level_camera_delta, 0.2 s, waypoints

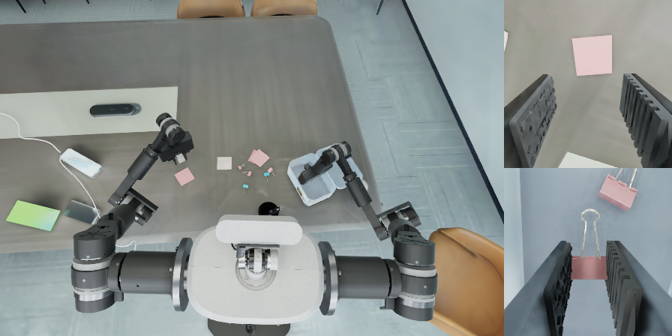R 294 1292 608, -7 99 13, 87 0 50, 19. L -291 1154 633, 0 100 0, -87 0 -50, 40. Camera 1345, 2 89 46, 100 -2 0

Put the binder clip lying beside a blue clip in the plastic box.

R500511499500500500481 L500500500500500500499
